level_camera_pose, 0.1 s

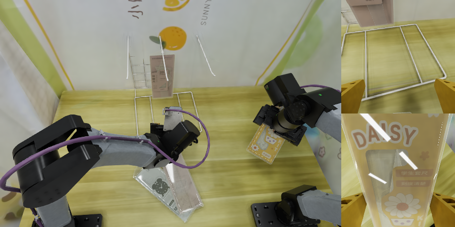R 353 561 331, 24 92 32, 81 0 -59, 83. L 26 634 375, 9 56 82, 100 -4 -8, 92. Camera 709, 2 83 56, 100 -3 0
R588640333524592532581500441083 L507658344509556582600496492092

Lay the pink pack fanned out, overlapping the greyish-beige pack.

R588640333524592532581500441065 L505644353503524597600496498093
